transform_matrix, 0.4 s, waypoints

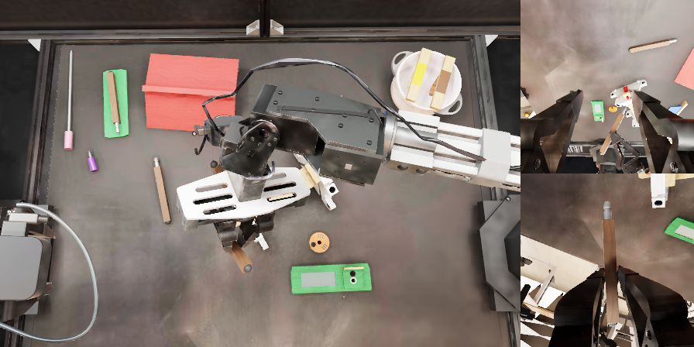R 20 40 193, -48 21 -85, 22 -91 -35, 11. L -2 251 261, 0 -30 -95, 100 0 0, 49. Camera 4 -1 705, 20 1 -98, -1 -100 -1
right matrix: 0.851 0.219 -0.477 0.020 0.353 -0.911 0.213 0.040 -0.388 -0.350 -0.853 0.193; gripper: 0.011
left matrix: -0.004 1.000 -0.003 -0.002 0.954 0.003 -0.299 0.251 -0.299 -0.004 -0.954 0.261; gripper: 0.049

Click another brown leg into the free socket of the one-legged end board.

right matrix: 0.751 -0.117 -0.650 0.019 0.078 -0.962 0.263 0.009 -0.656 -0.248 -0.713 0.180; gripper: 0.000
left matrix: -0.004 1.000 -0.003 -0.002 0.954 0.003 -0.298 0.251 -0.298 -0.004 -0.954 0.261; gripper: 0.050
